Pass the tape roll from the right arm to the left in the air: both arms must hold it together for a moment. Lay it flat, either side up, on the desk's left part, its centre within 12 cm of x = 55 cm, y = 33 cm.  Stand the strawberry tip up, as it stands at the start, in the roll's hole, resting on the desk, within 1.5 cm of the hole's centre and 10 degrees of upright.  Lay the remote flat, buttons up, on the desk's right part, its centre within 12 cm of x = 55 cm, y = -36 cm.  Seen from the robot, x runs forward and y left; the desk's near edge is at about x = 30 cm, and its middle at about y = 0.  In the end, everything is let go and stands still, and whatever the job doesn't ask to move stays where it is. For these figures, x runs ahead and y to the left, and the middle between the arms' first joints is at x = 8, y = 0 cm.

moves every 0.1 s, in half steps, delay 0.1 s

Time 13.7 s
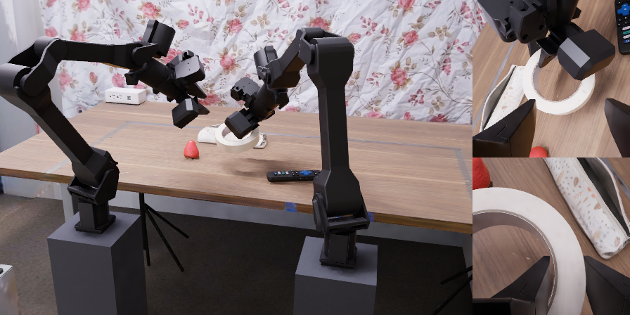C521 R507598586460566564559465573017 L485580553567553552518556419046

R515430426538460474490 L550530457518548519500
R514438432532466479490 L546528458515540516500
R512444439527470483490 L539526463514534514500
R508468465515484490490 L522514482509518508500
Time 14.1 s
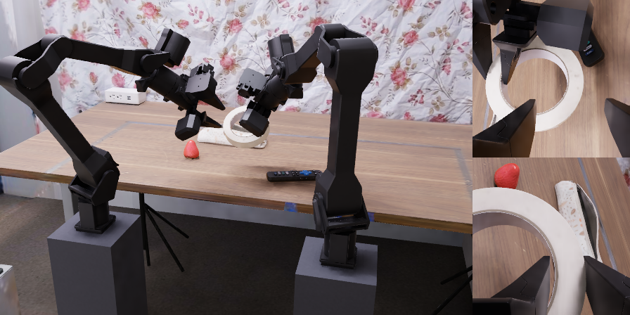C521 R508584573451557566532441574017 L494585544574556536487566426046

R504488489506496498490 L506506495503506503500
L498502501
hold
hold
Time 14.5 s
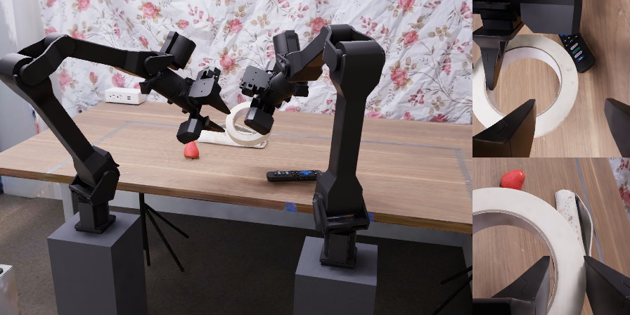C521 R509581570450555567527437573017 L495587542575557533481567429046

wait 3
L522522511
L543544524
L550550527
L546542525
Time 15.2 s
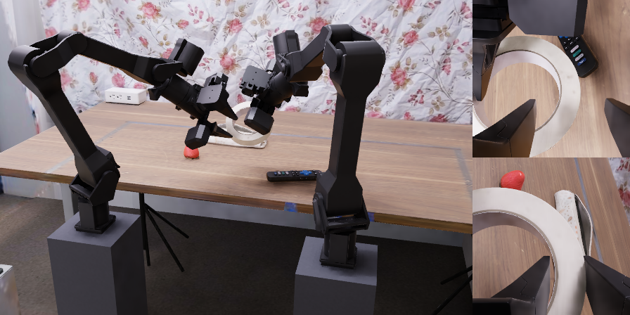C521 R509581570450555567527437573017 L501592545575557533480567428046

L541536518
L535530515
L520516509500498500461
L508506504500498500461
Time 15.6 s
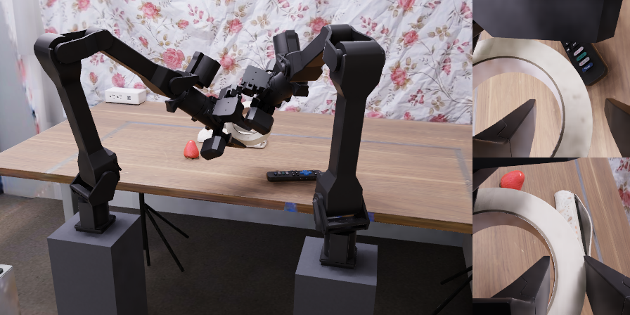C521 R509581570450555567527437573017 L508599548575558533480567428046

L501500502500500500476
L501500502500500500487
L500500500499500498488
L498500501500498500488
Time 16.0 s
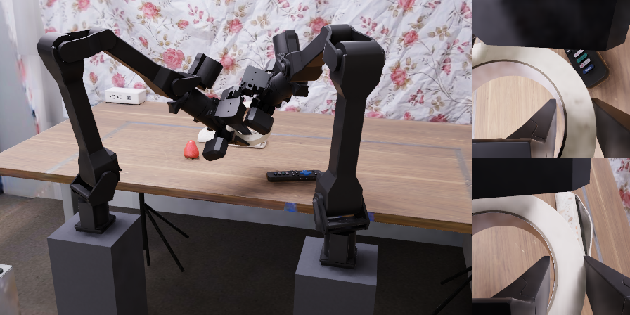C521 R509581570450555566526437573017 L509600548575558533480567429019

hold
hold
hold
hold
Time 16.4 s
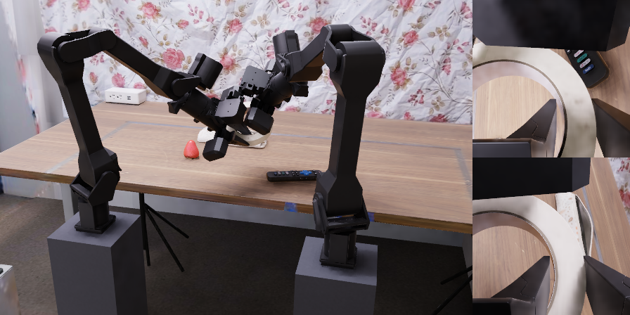C521 R509581570449555566526437573017 L509600548575558533480567429019

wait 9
R500498500500500500526
R500498500500500500526
R499500498500500500521
hold
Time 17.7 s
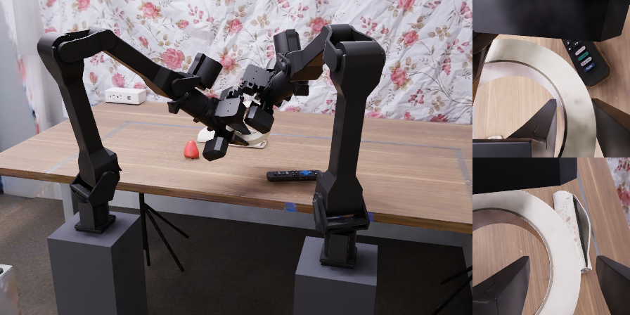C521 R509581570450555567528437572043 L509600549574558534481566428019

R499504498
hold
R515484475
R534466449
R554466436482492491500 L469502512
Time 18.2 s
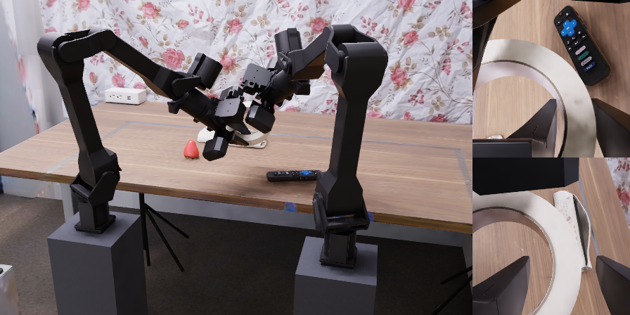C521 R511578567450555567528437572043 L509600549574558534481567428019

R566478436464486481500 L438502522499498498490
R568524460452482472508 L424504546487478493490
R568568489451484468508 L428506561477460488490
R568598507450480473508 L424504575473450486490
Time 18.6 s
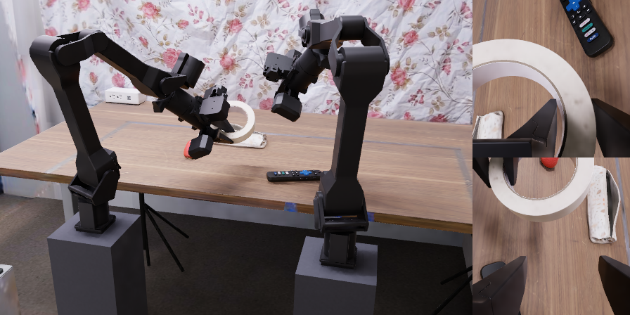C521 R521576558452572550516450585046 L499600553574557536485565425019

R569604509450476479500 L422504579474448487490
R564602510452474488507 L419502584474450487490
R559598509451474491505 L416502586473450486490
R528590503458480490505 L416500586473450486490
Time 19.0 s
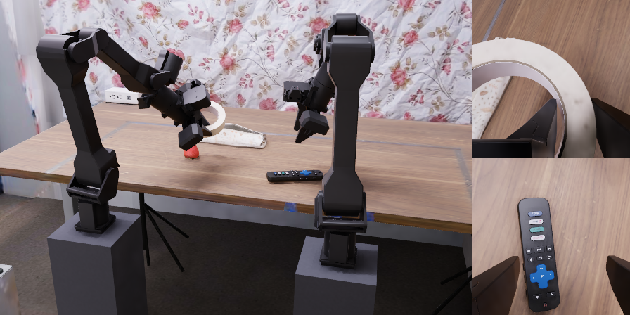C521 R535600560459591510493486599058 L482600572562559552525548416019

R502582499464484488500 L419502584473450486490
R493546498481492492500 L419504584475450485490
R499514498493496498500 L414506588474448487490
L419510584474450487490
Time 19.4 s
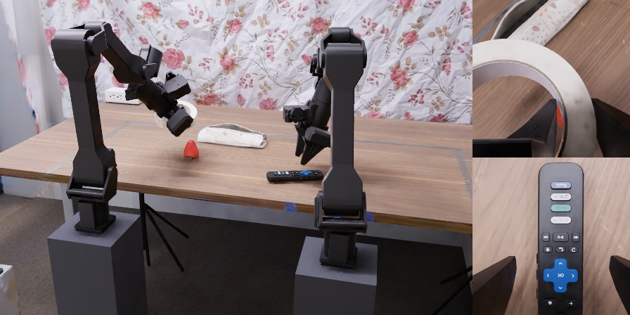C521 R536615559464592487484507598061 L468600588550563559553531421019

L421516580474450487490
L426526573473450486490
L430534569473448486490
L452544549477456488490
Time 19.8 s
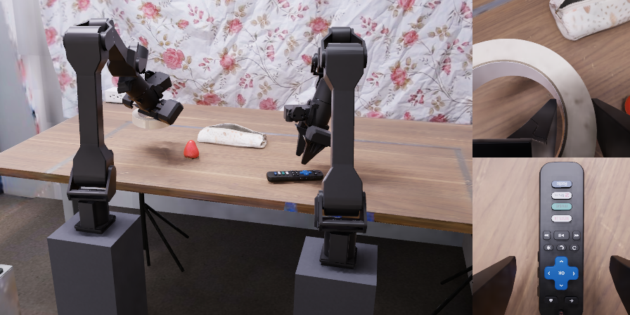C521 R537614559464592487484507598061 L449605607532572561583510445019

L471550528481462490490
L490534510491480495490
L498510504497494500490
hold
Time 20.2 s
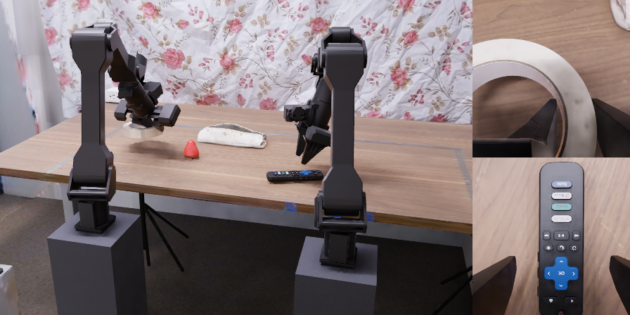C521 R537614559464592487484507598061 L443613613522577559593500464019

hold
hold
hold
R490526500502502499500 L498532501
R482550499502504499500 L498562501
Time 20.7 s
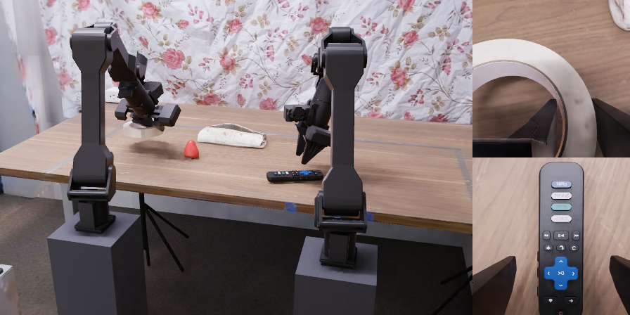C521 R536615559464592487483507598061 L443613613523577559593501463019

R479558499 L500564497
R483552498 L499544498
R490530498500500500462 L500520500500500500522
R495512497498500501462 L500508500500500500522
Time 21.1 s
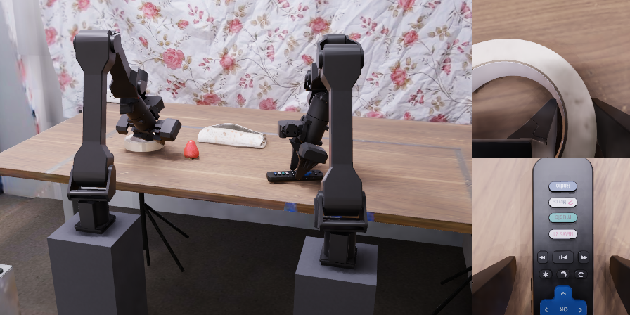C521 R533624559464593489485506599061 L443623613523577559593501463019

R498502501500500500476 L502502499499500498517
R498502501500500500487
R500502500500502500487
R500500497500502500487
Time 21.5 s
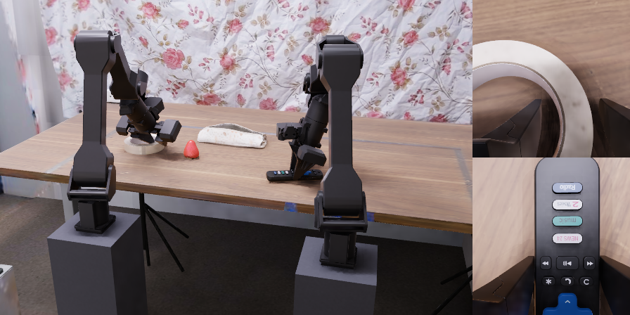C521 R533625559464593489485506599036 L443623613523577559593501463038

hold
hold
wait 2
R511472504500504500490 L497478484
R522442508500508500490 L491458466
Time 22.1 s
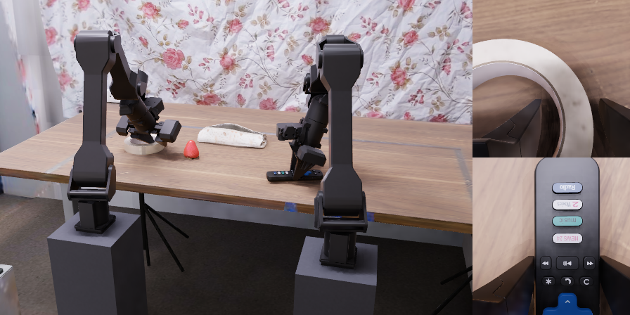C521 R533625559464593489485506599036 L443623612523577559593500463038

R564440518500530500490 L512446457493492503507
R599452523500550500490 L530448455484482505507
R619470529500558500490 L552458453475474507510
R622478530500554500490 L562466452472470507506
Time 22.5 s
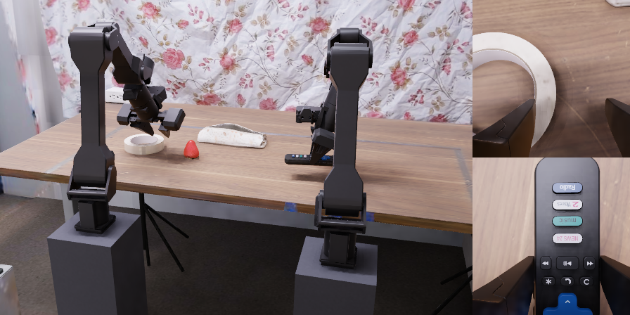C521 R548615563463593498509506599036 L447614604516582555595501470047

R625488530500552500490 L569482452471470508511
R625492530500550500490 L569494452471470508506
R625494530500550500490 L562506455475476507509
R625494530500550500490 L557512459481480505500
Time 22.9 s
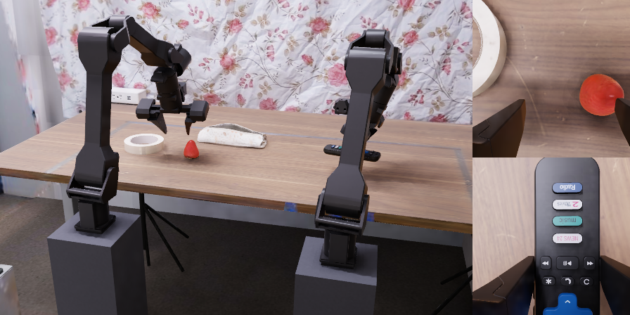C521 R571613568464593509540506592036 L458611597503591541599502487060

R622492530500552500490 L531510478490488503500
R619490529500556500490 L511502494
R590508522500550500490
R561528515500544500490
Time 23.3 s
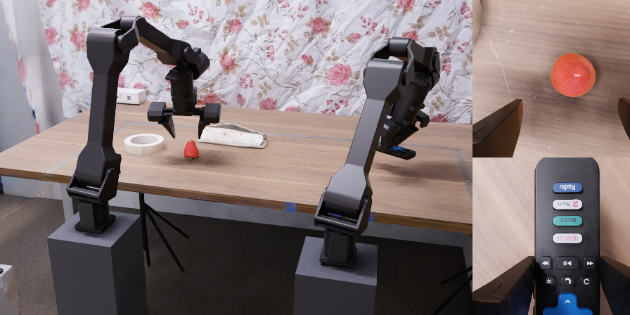C521 R599613573471593522573507568036 L465612592497594533600504497064

R526522507498524501490
R507508502500508500490
hold
hold
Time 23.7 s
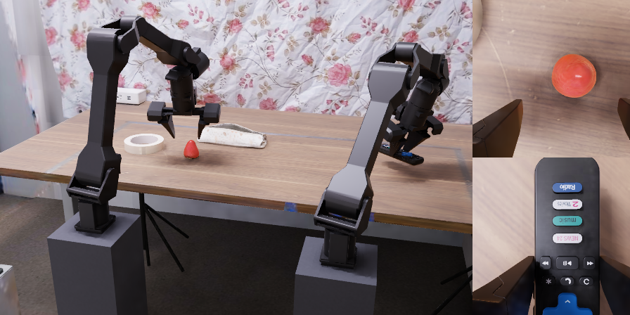C521 R605617574474593525583508556036 L465612592497594533600504497064

hold
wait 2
R500526500 L505522509
R500554500 L509544518502502499500
R500554500 L508552519
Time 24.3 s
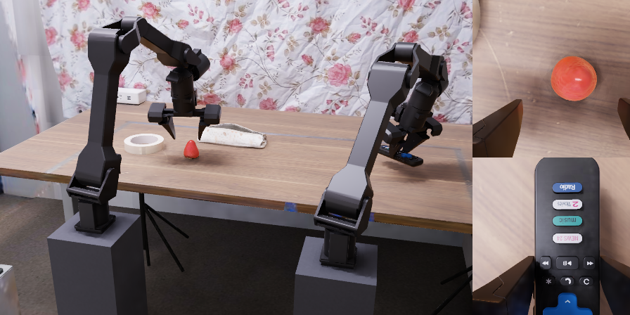C521 R604619574475593526583507556036 L465615593497594533600504497064

R502540499 L505546516
R500516500500500500525 L503540513
R500508500500500500525 L502538512
R500502500500500500519 L499522506500500500465
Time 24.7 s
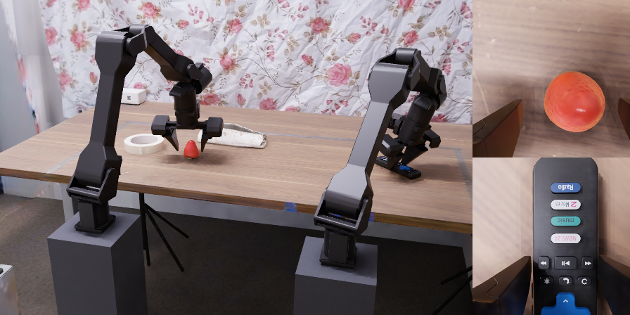C521 R605626574475593526583507556041 L466623596497594534600504496064

L501510502500500500465
L500502500500500500479
L501500502500500500493
L500500500500500500494
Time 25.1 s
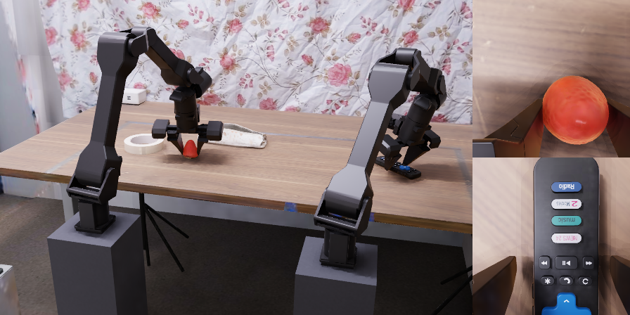C521 R604626574475593526583507556060 L466626597497594534600504496036

L500500500500500500494
L499500498500500500504
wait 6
R502476493 L486468509
R505454483 L470438517
R498432478 L427434541
R491424474 L394450557499500498500
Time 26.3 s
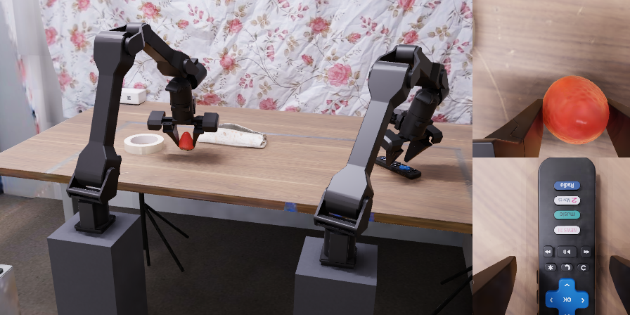C521 R605620572475593525583507556060 L461619599497594533600504496036

R485424471 L376460567
R482424471 L378462565
R480432472 L404488552
R480440478 L426510542
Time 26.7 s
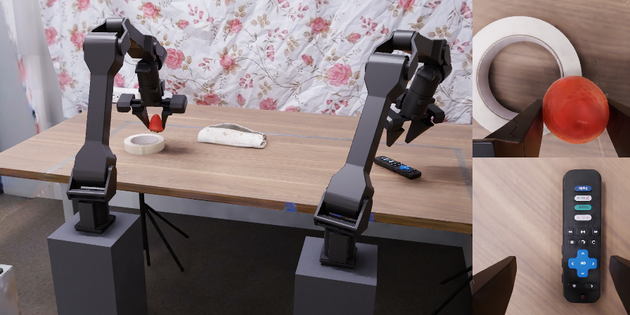C521 R602605567475593526583507556060 L438611611498595532600503496036

R487468487 L464514522
R496488495 L488504507
hold
hold
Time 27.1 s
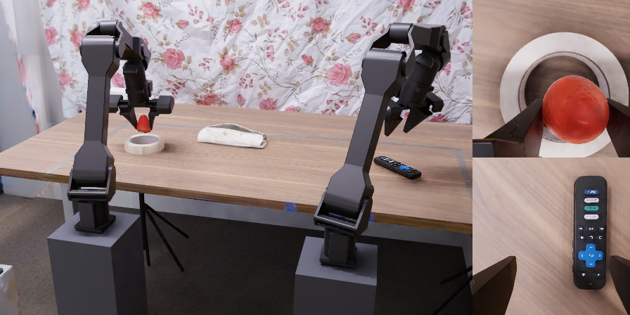C521 R600599564475593526582507556060 L431614615499595532600503496036

hold
hold
L495522507
L490546510
L492554506
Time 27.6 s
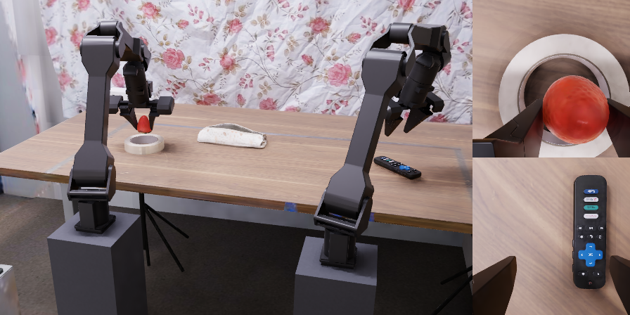C521 R600599564475593526582507556060 L431616616499594533600503496036

L497548503
L500536500
L502528499
L500514500
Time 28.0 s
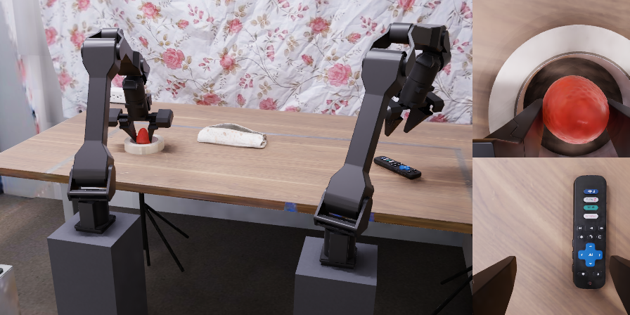C521 R600599564475593526582507556060 L430624616498595532600503497036

L500506500
hold
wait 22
L503500500500500500514
L506500501500500500511
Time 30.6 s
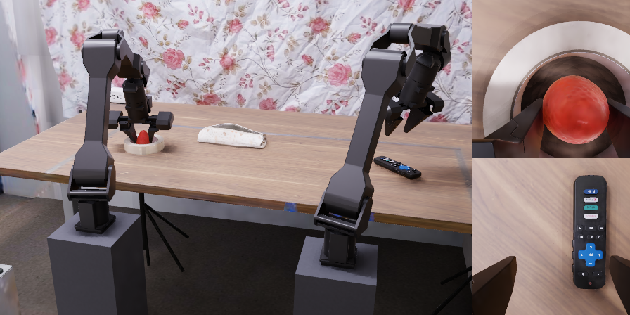C521 R600599564475593526582507556060 L430626616499595532600503496038

L502472496500500500506
L498444491
L497414477
L495398463
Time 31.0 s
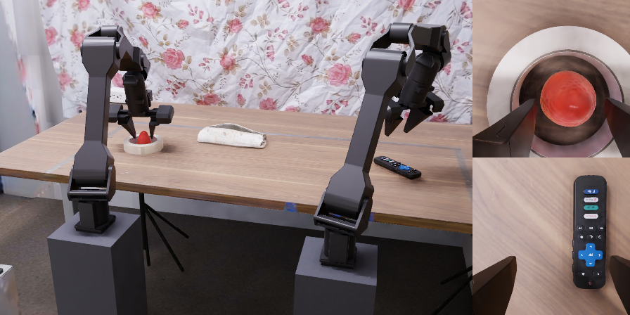C521 R600599564475593526582507556060 L431618615499595532600503496046

L495400453
L495408453
L497450471
L500482490
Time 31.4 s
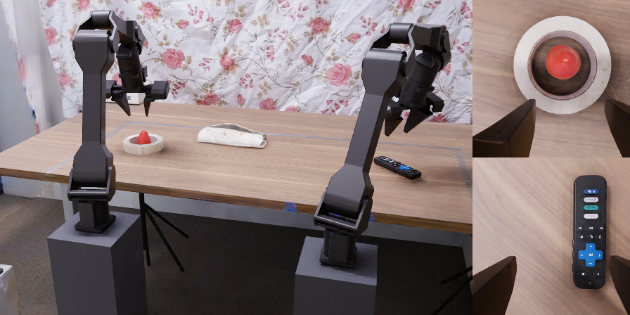C521 R600599564475593526582507556060 L429600607499595533600503496046

hold
hold
hold
hold
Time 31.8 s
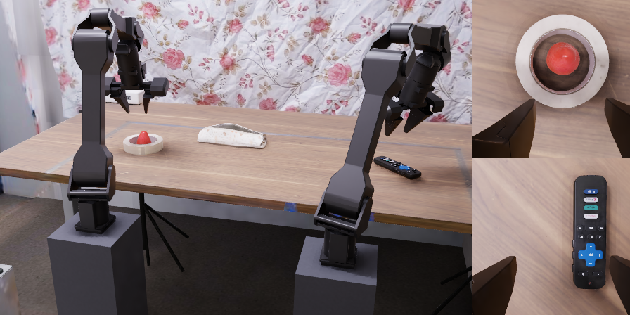C521 R600599564475593526582507556060 L429599606499595533600503496046

hold
hold
hold
hold
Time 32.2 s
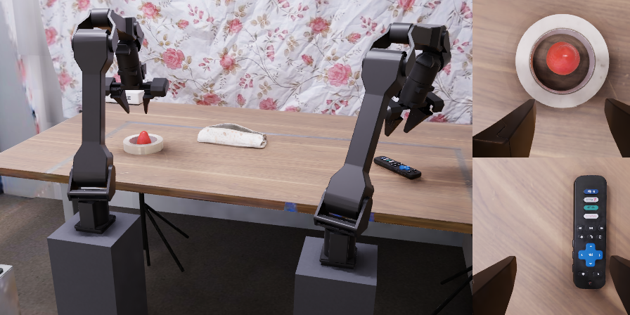C521 R600599564475593526582507556060 L429599606499595532600503496046

hold
hold
hold
hold
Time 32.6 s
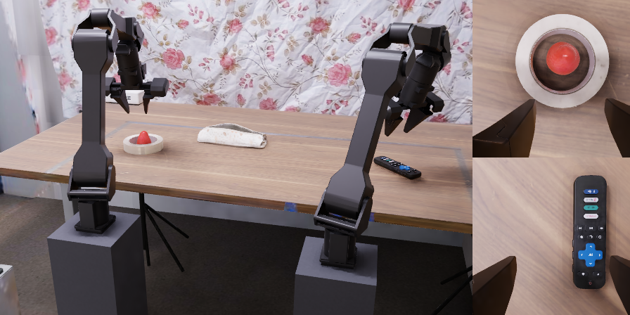C521 R600599564475593526582507556060 L429599606499595532600503496046

hold
hold
hold
hold
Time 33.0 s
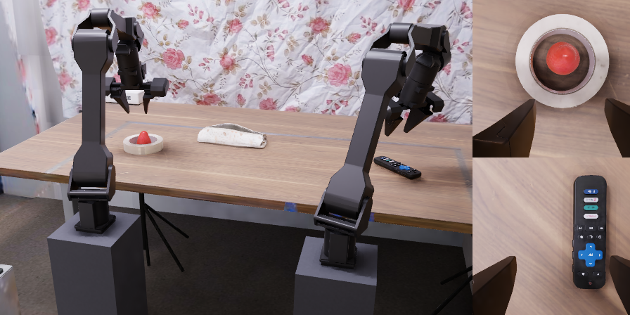C521 R600599564475593526582507556060 L429599606499595532600503496046

done
